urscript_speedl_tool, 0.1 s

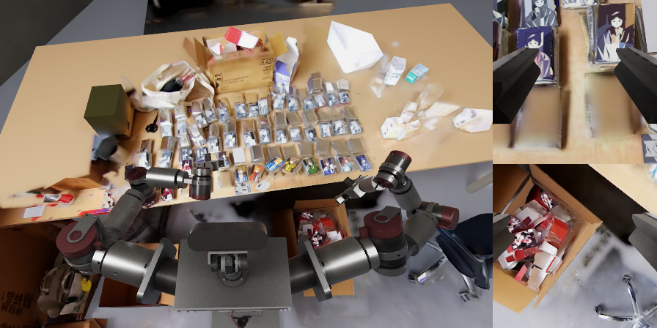R 407 1071 468, -3 95 31, 75 -18 63, 83. L -191 1085 626, -6 82 56, 99 0 11, 57. Camera 1216, -2 87 50, 100 2 0

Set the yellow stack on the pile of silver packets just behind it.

speedl(in_tool([0.086, -0.008, 0.031, 0.12, 0.09, 0.32]), a=5) # right
rq_move(0) # right
speedl(in_tool([0.000, 0.000, 0.000, 0.00, 0.00, 0.00]), a=5) # left
rq_move(75) # left
